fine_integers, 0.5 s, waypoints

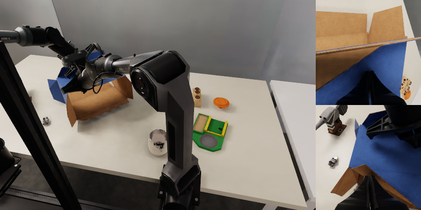R 261 101 182, 43 62 -65, 82 -57 1, 0. L 406 127 158, 45 -37 -81, 61 -54 58, 0. Camera -316 -294 630, 75 15 -64, 20 -98 1
26131,10117,18192,-22565,-11900,-10429,0,40607,12664,15764,23273,10633,3612,0

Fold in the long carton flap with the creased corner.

27868,10426,18006,-22708,-11854,-10327,0,40149,12864,14668,23590,10724,3294,0
